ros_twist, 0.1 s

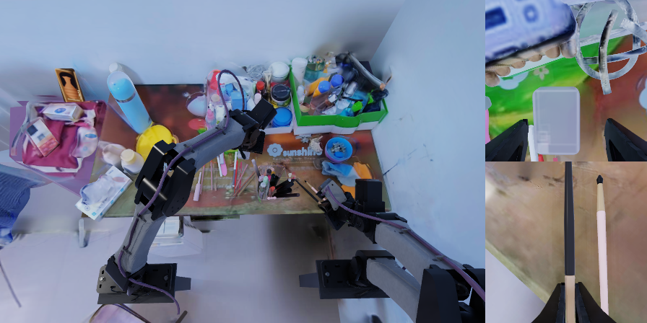R 201 -246 17, 42 39 -82, 65 -76 -3, 7. L 410 -13 49, 33 -3 -94, -18 -98 -3, 53. Camera -23 13 854, 42 -1 -91, -2 -100 0

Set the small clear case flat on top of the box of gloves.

right_twist: {linear: {x: 0.000, y: 0.006, z: -0.003}, angular: {x: 0.00, y: 0.00, z: 0.00}}
right_gripper: {position: 0.000}
left_twist: {linear: {x: 0.000, y: 0.000, z: 0.000}, angular: {x: 0.00, y: 0.00, z: 0.00}}
left_gripper: {position: 0.055}
